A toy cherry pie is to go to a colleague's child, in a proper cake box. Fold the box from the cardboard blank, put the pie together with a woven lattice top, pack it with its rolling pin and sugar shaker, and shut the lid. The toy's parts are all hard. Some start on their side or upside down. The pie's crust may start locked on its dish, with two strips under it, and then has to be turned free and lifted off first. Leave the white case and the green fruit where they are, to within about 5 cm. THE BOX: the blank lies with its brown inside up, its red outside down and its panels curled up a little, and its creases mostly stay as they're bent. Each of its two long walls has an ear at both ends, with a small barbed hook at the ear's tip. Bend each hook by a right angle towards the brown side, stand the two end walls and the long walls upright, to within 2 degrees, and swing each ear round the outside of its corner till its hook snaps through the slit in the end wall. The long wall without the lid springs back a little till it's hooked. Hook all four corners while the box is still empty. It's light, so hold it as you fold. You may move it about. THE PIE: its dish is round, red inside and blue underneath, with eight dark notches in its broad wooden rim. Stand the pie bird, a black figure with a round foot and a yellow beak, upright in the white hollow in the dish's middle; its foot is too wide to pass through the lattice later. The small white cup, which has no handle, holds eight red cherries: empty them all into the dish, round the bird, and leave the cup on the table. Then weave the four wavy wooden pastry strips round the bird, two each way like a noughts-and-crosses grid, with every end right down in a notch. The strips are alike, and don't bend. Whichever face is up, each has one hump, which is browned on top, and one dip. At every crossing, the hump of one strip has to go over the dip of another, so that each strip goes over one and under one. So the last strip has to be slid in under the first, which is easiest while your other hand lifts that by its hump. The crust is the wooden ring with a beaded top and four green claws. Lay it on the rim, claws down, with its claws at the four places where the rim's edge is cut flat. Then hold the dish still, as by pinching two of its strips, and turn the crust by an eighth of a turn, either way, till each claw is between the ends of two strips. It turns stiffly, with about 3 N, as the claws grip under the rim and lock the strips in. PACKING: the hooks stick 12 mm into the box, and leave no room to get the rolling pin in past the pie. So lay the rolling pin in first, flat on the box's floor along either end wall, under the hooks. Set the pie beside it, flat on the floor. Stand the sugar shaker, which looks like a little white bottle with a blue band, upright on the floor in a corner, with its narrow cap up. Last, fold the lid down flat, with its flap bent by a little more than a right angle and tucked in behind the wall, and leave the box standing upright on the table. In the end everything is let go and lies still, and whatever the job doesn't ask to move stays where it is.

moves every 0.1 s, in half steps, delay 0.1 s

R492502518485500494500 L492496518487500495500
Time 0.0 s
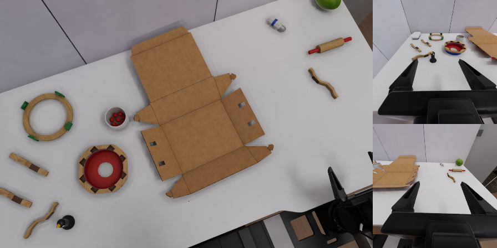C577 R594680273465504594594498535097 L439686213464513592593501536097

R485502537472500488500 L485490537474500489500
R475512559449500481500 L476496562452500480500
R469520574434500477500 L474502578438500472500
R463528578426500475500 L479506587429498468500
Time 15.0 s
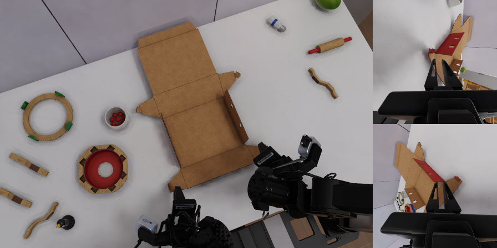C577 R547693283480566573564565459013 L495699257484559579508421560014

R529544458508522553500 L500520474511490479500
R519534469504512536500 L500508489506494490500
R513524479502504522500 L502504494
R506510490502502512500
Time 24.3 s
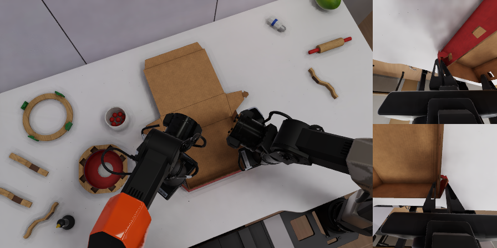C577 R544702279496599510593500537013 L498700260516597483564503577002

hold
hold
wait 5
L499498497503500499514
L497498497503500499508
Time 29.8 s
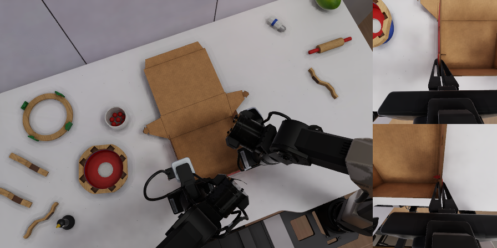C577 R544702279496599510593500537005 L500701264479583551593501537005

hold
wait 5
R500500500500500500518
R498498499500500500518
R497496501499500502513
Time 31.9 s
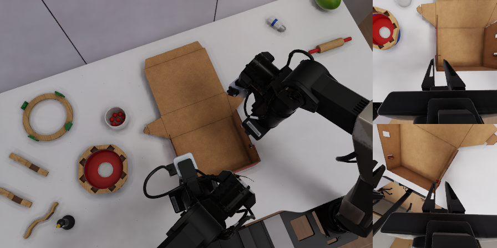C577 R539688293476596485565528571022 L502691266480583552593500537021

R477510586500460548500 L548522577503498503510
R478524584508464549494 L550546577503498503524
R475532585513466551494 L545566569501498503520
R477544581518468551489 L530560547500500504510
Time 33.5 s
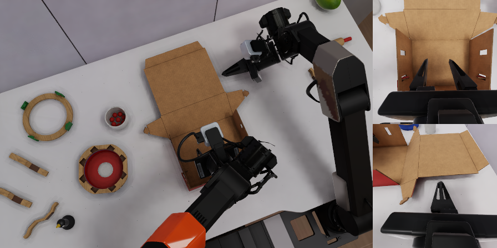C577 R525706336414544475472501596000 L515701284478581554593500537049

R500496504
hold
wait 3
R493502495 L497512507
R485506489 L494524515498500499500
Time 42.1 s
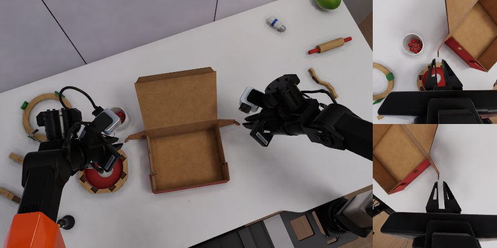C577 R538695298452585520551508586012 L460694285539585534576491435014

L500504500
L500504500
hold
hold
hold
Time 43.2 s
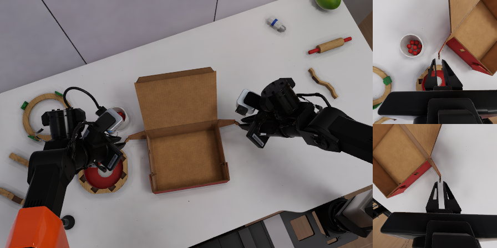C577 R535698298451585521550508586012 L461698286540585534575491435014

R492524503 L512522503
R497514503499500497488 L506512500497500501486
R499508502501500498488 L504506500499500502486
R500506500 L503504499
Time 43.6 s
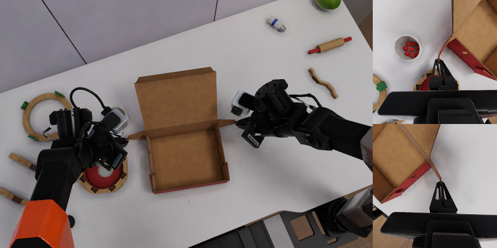C577 R534701299452585521551508586003 L463701287540585534575490435003

R500504500 L503502499
R498504499 L503502497
R500504500 L503502497
R498502499501512498498 L505500498499486502498
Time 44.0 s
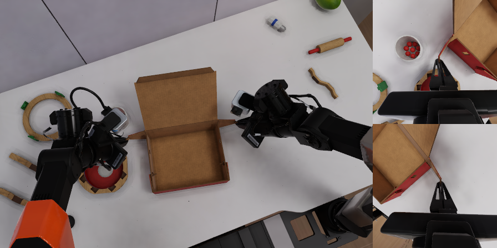C577 R534701299452585521551508586002 L462701287539585534575491435002

R497500497499528497498 L505498498499472502498
R496500494500542496498 L507494494500458504498
R497502492500550494498 L508494490500448504498
R495500491500552494498 L511494489501446507498
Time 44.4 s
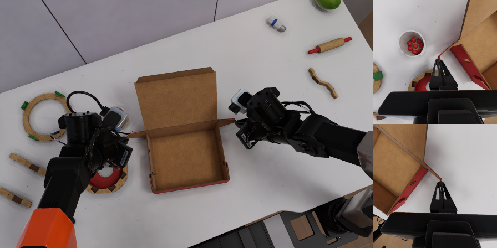C577 R533701299460586533571506570002 L463701288527586542590493456002

R495502491499552493498 L510494491500446506498
R493502495499552493498 L511496494500448506498
R493502497500554494498 L510498498500446506498
R492502499500554494498 L510500498500448506498
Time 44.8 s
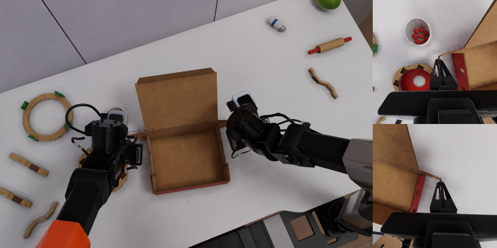C577 R533701298479587545593503537002 L464701287504588548600497496002

R490502498499552493498 L509500499500450506498
R491504501499538493498 L507500503500462504498
R493506501498524495498 L507502505498476504498
R496504500499510497498 L503502503499490502498
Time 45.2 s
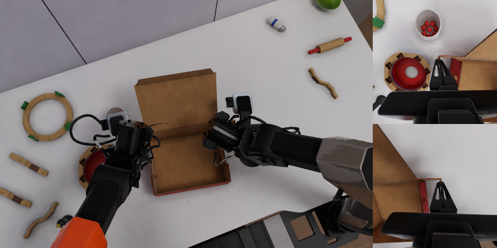C577 R532701298498587549600499505002 L465701286486588546596501528002

L503500503
hold
hold
R498502499497500501514 L501500503500500500514
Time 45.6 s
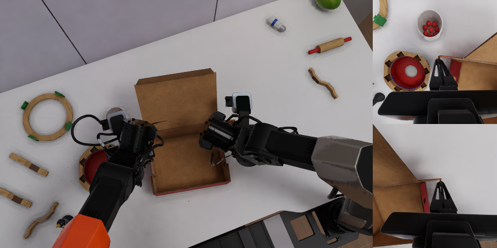C577 R532701298500587550600498503002 L465701286484588545595502531002

R498500499497500501509 L501500503500500500509
R502498501500500500506 L501498503500500500506
R501492503 L499494502
R502470505 L498470504
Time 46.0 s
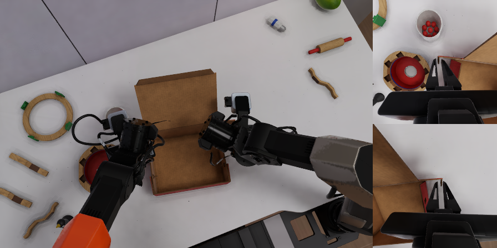C577 R531701297500588548600499503012 L465701287484588545595502531011

R502446510 L498448506
R500448511 L499448508
R501460509 L497460507
R502468505491484496500 L497480503494514498500
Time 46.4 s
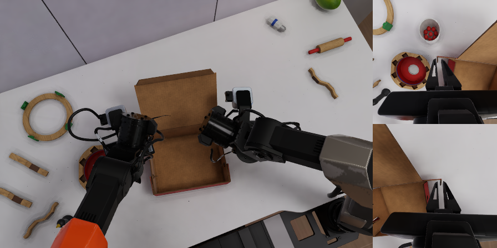C577 R531694298500587549600499503012 L465694287484588545595502531011

R501468503480468490500 L495492502486530498500
R501468509476452490500 L490496504480544496500
R500470511473438493500 L489496506477556493500
R501480513475434498500 L488500508481560488500
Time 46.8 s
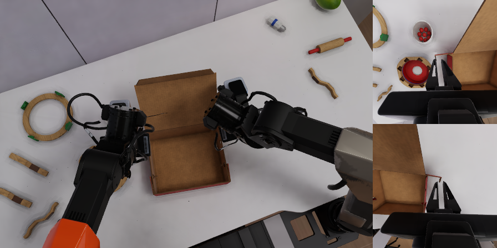C577 R531688298493594534594495534012 L466691287498592538600501503011

R502488512478432502500 L487504510485562485500
R502498510482432508500 L486506507492560484500
R502502512484432513500 L485508509498560480500
R502502512492432520504 L486508507506558476500
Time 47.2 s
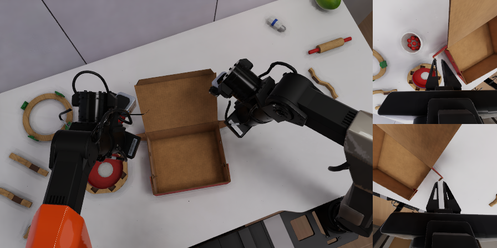C577 R530686299478597511563505578012 L467690288524593526589489455011

R502500512496434524500 L486510507511554474500
R504514510503436529500 L487510505517550475500
R502528512506438533500 L487510505522550472500
R508530508505458524500 L487512505524546469500
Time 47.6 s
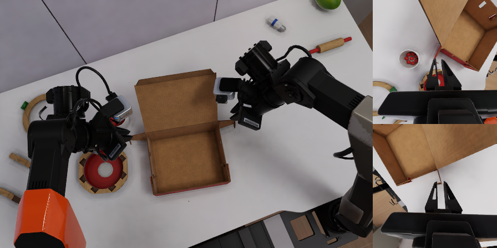C577 R529689300458591494513513598015 L467690288551584520558484420011

R506522507505476515500 L484518506520542467500
R504510502503490508500 L486522507515528476500
R504502502 L488524508507514483500
R504498502 L492516503503506493500
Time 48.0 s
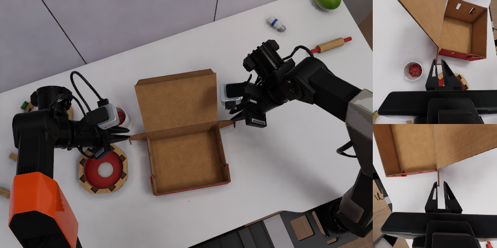C577 R529693301452587488496511599015 L466691289571569516532489406011

R503496503 L493508501
R504496502 L496502500
L496498498
L496498500
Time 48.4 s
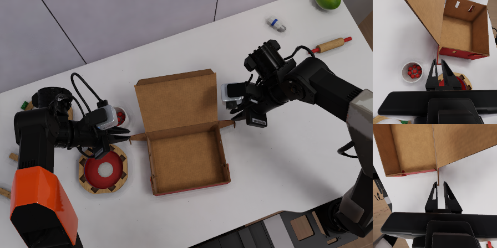C577 R529693301452587489496511599015 L465694289573567514530488405011

L496496500
L496498500
hold
hold
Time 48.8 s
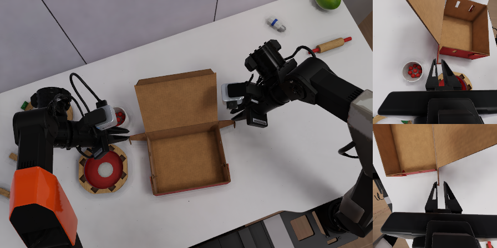C577 R529692301451587489496511599015 L465693289572567514530488405011

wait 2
R491512496502488501500 L513504501499508497500
R482522490502478501500 L524510499499516497500
R480532490498486499500 L529522503498510499500
R480542490 L534536506
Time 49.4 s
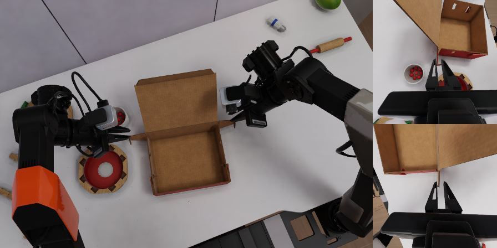C577 R528694301451586487488509599015 L467693289574567512525490404011

R486534492 L528526501
R490524492 L519514497
R494512498501500498485 L510504498500500500488
R496506498501500498485 L505502498500500500489
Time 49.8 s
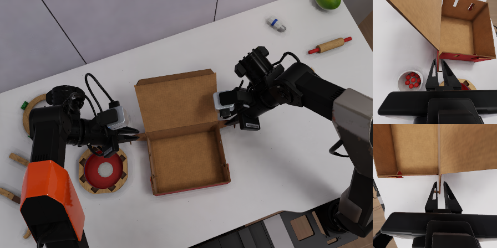C577 R526699300451586485487510599010 L471697290574566510524488404007

R499504497 L504500500
R499504497 L504500500
R499504497 L504502500
R499504497 L504502500
R498502495503514499498 L504502495501486503498
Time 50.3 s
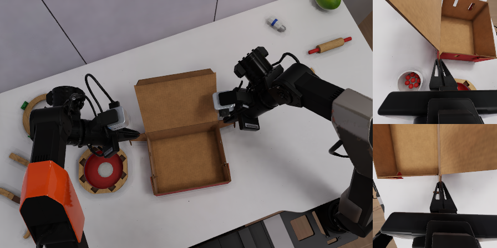C577 R525699300452586485488510599002 L471697290574566511524489404002

R499500491505528498498 L505502493502474505498
R499498487510540498498 L508494486508462508498
R499498487510548498498 L510496482510450508498
R498498484512550498498 L510494476511448509498
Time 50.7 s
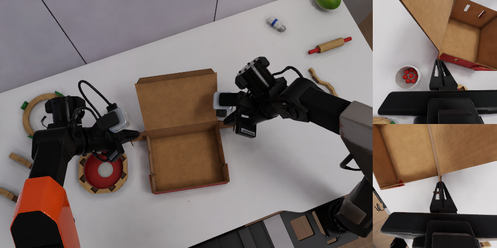C577 R525699298452587500514508599003 L471697290568567528546490412002

R496498483511552500498 L511496474512446507498
R496500483510552502498 L513496475510448506498
R496500483510552502498 L512498477509448504498
R494502484508552501498 L514498478509450504498
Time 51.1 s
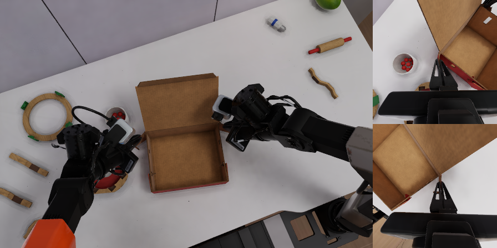C577 R525699296457587525552501586002 L472697289548567557578498437002

R494504484508550501498 L514498478507450503498
R496504490504534500498 L512498481506466502498
R497504492503520499498 L510500487504480500498
R497502497501510498498 L508500492502492501498
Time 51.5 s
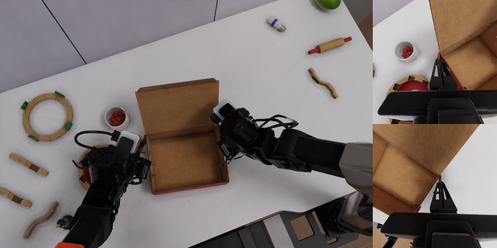C577 R524699294466585541576499565002 L473697286527565572593501464002

R499504497 L507502494
R499504497 L504502495
L506502496
L506502496
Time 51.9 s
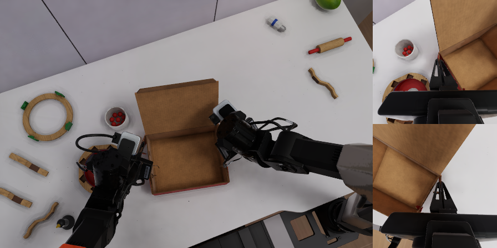C577 R524699294467585542578499562002 L473697286524564573595501468002

L506502496
L505502498
L503502497
L503502497
L503502497
L503502499
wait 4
R501500503500500500514
R504498506500500500508
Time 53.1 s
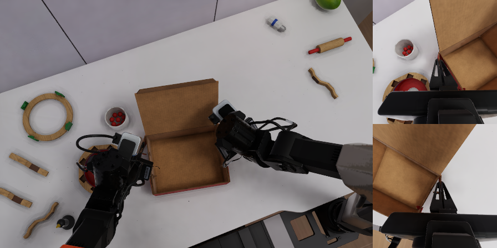C577 R524699294468585542578498563004 L474697286524564572594501467002

R501494507
R496488509
R495484511502502505500 L497498503
R495480511502502505500
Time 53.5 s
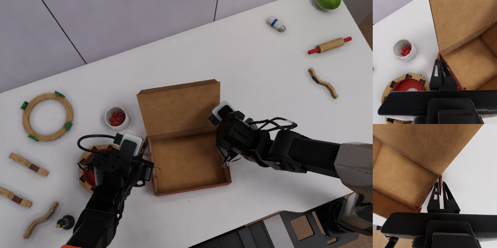C577 R525700293470586541577497564009 L474697285525564572594501466002

R493472512501504507500
R493464512503504508500
R493458512505504509500
R493456512505504509500
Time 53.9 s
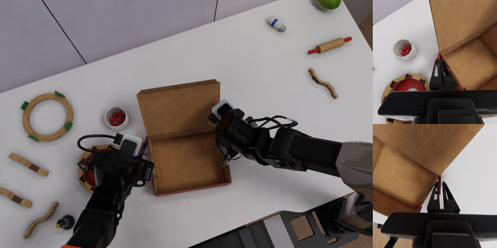C577 R525699294471587540577496564009 L474697285525565572594501466002

R492456510502504510500
R492456508502502510500
R491466507501514507515
R496480505498528504515
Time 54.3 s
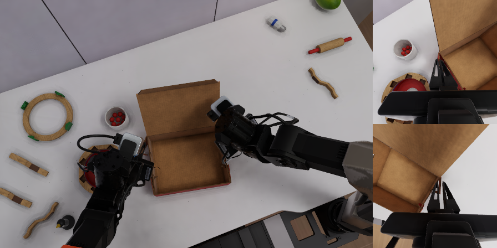C577 R524694294469586540578498563012 L474697285525565572594501466002

R496490500496540500534
R496496500492550499527
R491496501496548498527
R492496503499546497514
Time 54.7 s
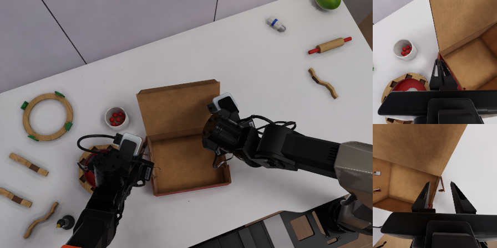C577 R523692293481588543592501538051 L474697285525565572594501466002

R495498502501534498507
R496498505502522501500
R500496506502512501500
R501492507504506502500
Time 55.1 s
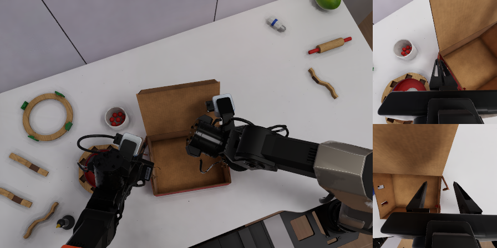C577 R521693292491589545598499520061 L474697285525565572594501466002

R501490507503504503500
R503490508503504503500
R503490508503504503500
R503490508503504503500
R502492505
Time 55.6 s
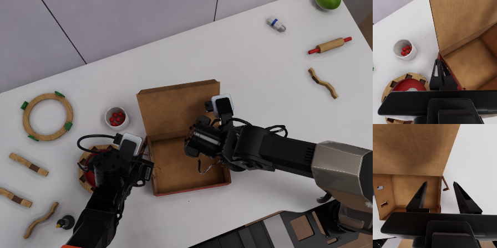C577 R521693292492589546598499519062 L474697285525565572594501466002

R503494503
R503496503
R501496503
hold
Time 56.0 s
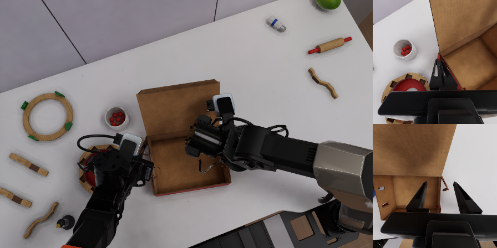C577 R521692293492588546598499518062 L474697285525565572594501466002

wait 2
R504512500499502502500
R507524499499504502500
R508542497
R504552500
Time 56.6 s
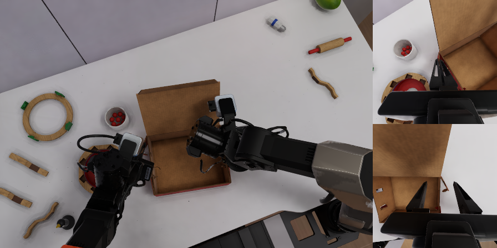C577 R522695293492588547599501516062 L474697285525564572594501466002

R504542500
R504528500
R500514500501500498460
R500508500499500497460
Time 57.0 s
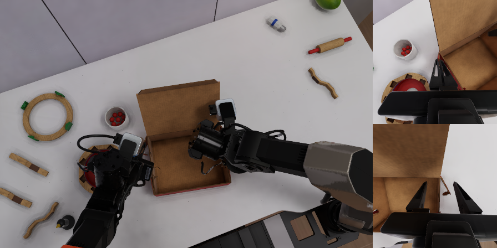C577 R523701293492588547599501516055 L474697285525564572594501466002

R498504499499498497460
R496504498500498500472
R496504498500500500485
hold
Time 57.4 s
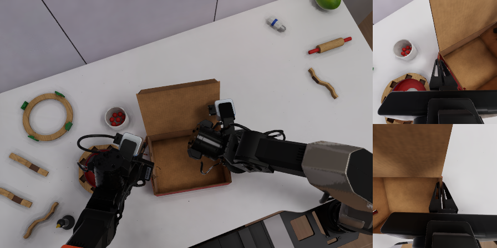C577 R522701293491588547599501516005 L474697285525564572594501466002

hold
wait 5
L497500501500500500514
L495500502500500500508
L494496504
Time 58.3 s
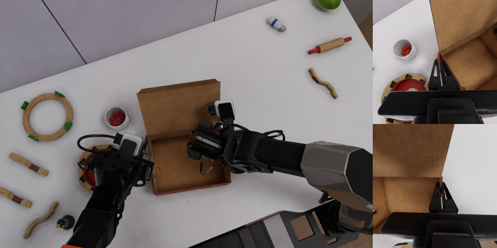C577 R522701293492588547599500516005 L474697285525564572594501467008

L500494504
L500492504
L503490503
L503486503
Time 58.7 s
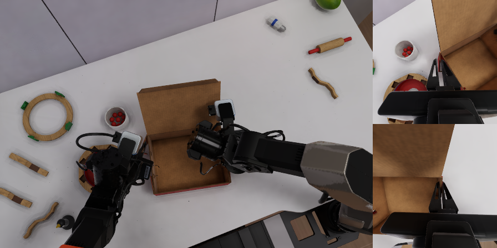C577 R522701293492588547599500516005 L474697286525565572594501467009

L502484505
L503480503
L503476503
L502474501
